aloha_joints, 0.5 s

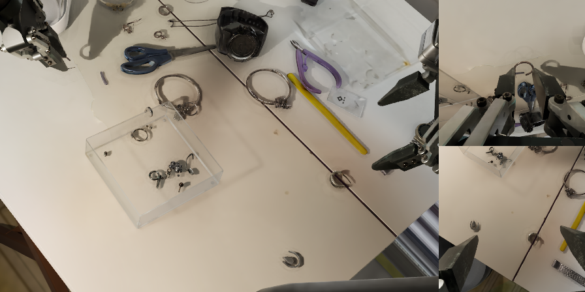R joints -89 -31 51 127 83 -33 -23, 359 -135 158, 16 44 -88, 94 -34 0, 88. L joints 129 47 -66 -82 120 -2 -43, 546 205 43, 13 -48 -87, 99 10 9, 20. Camera -2 199 699, 52 -23 -82, -12 -97 20
[2.250, 0.823, -1.157, -1.427, 2.092, -0.035, -0.750, 0.23, -1.551, -0.538, 0.886, 2.211, 1.446, -0.572, -0.408, 1.00]

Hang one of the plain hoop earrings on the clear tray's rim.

[2.237, 0.641, -1.172, -1.660, 1.779, -0.199, -0.530, 0.17, -1.551, -0.538, 0.886, 2.211, 1.446, -0.572, -0.408, 1.00]
